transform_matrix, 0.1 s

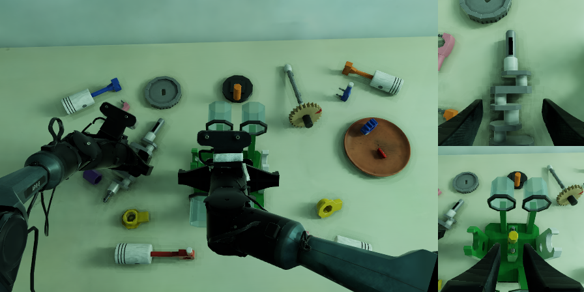R 316 -3 180, 69 -3 -72, -5 -100 0, 27. L 402 204 50, 42 -26 -87, -51 -86 1, 71. Camera 18 12 855, 44 0 -90, -2 -100 -1
right matrix: 0.719 -0.045 0.694 0.316 -0.036 -0.999 -0.028 -0.003 0.694 -0.005 -0.719 0.180; gripper: 0.027
left matrix: 0.751 -0.508 0.422 0.402 -0.439 -0.861 -0.257 0.204 0.494 0.007 -0.869 0.050; gripper: 0.071

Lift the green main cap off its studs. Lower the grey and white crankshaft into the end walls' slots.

right matrix: 0.714 -0.043 0.699 0.329 -0.035 -0.999 -0.026 -0.004 0.700 -0.006 -0.715 0.163; gripper: 0.026
left matrix: 0.747 -0.503 0.435 0.413 -0.434 -0.864 -0.254 0.199 0.504 0.001 -0.864 0.035; gripper: 0.070
